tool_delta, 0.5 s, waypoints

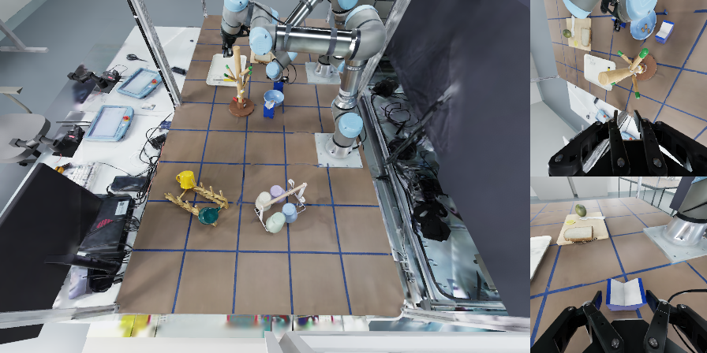R 120 937 1301, 19 71 68, 96 -1 -26, 85. L -175 586 1019, -29 85 45, 17 50 -85, 34. Camera 1015, 2 87 49, 100 -3 0

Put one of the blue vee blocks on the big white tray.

R501500506500500500460 L500500500500500500499
